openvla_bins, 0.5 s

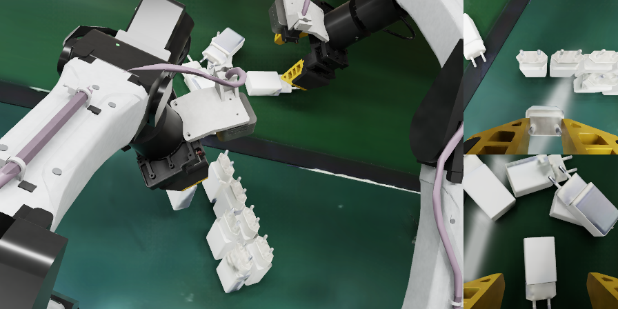R 83 -148 911, -73 32 60, -13 -93 34, 59. L -51 7 705, 30 34 89, 37 82 -43, 21. Camera 704, 27 -55 -79

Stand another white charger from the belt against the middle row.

128 128 128 128 128 128 162 128 128 128 128 127 128 0
